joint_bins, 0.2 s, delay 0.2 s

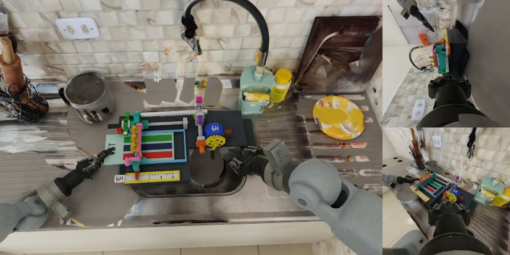R joints 43 9 -80 127 97 -42 7, 465 -177 176, 56 46 -68, 62 -78 -1, 26. L joints -25 -28 120 -94 16 -5 -57, 535 179 72, 65 -76 0, 2 2 -100, 4. Camera 126 -62 952, 48 -2 -88, -4 -100 0

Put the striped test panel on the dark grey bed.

128 128 128 128 128 128 128 64 129 126 127 127 127 130 129 0
